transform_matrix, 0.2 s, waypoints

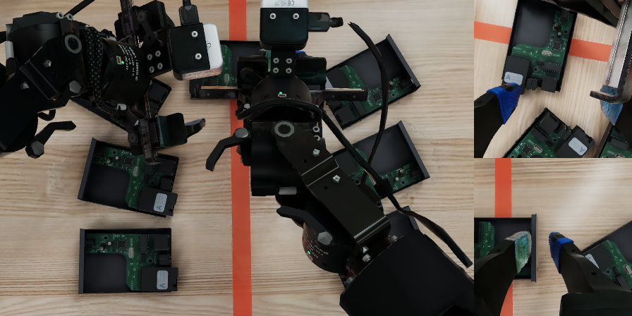R 376 -47 42, 68 -4 -73, -3 -100 3, 16. L 341 48 44, 11 -53 -84, -99 -16 -3, 72. Camera 152 -7 705, 17 1 -99, -1 -100 -1
right matrix: 0.729 -0.033 0.683 0.376 -0.006 -0.999 -0.042 -0.047 0.684 0.026 -0.729 0.042; gripper: 0.016
left matrix: 0.123 -0.986 0.113 0.341 -0.835 -0.164 -0.525 0.048 0.537 -0.030 -0.843 0.044; gripper: 0.072

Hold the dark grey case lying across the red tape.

right matrix: 0.707 -0.042 0.706 0.385 -0.025 -0.999 -0.034 -0.044 0.707 0.007 -0.707 0.050; gripper: 0.017
left matrix: 0.123 -0.986 0.113 0.343 -0.837 -0.164 -0.522 0.049 0.533 -0.031 -0.845 0.043
